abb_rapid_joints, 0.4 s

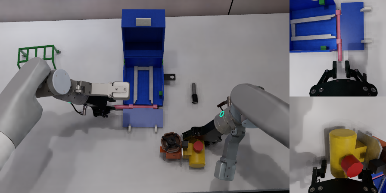R joints 101 41 -127 -79 -19 -47 23, 466 -201 33, 4 38 -92, 10 92 38, 60. L joints -85 20 104 -50 -37 10 -56, 590 33 55, 16 -50 -85, -97 10 -24, 17. Camera 114 -25 1039, 45 -4 -89, -9 -100 0
T_ROB_R: MoveAbsJ [100.6,41.2,-127.2,-78.8,-19.4,-47.4,23.4], vmax, fine, tool0;
T_ROB_R: g_MoveTo 59.5;
T_ROB_L: MoveAbsJ [-84.8,20.4,104.1,-50.4,-37.2,9.7,-55.6], vmax, fine, tool0;
T_ROB_L: g_MoveTo 17.2;

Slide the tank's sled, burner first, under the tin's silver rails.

T_ROB_R: MoveAbsJ [100.3,41.3,-127.1,-78.6,-19.5,-47.3,23.0], vmax, fine, tool0;
T_ROB_R: g_MoveTo 0.0;
T_ROB_L: g_MoveTo 16.7;
